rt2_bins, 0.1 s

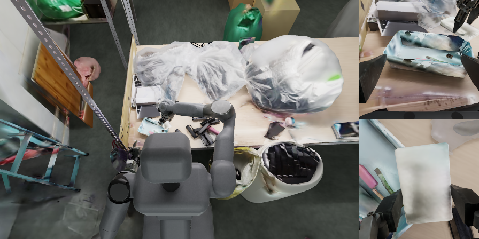R 527 77 92, 17 13 -98, 52 -85 -2, 60. L 362 219 135, 95 -16 -27, -16 -99 1, 88. Camera -177 -49 1339, 51 2 -86, 0 -100 -2

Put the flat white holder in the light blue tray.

0 123 137 129 129 126 141 203 128 128 128 128 128 128 0
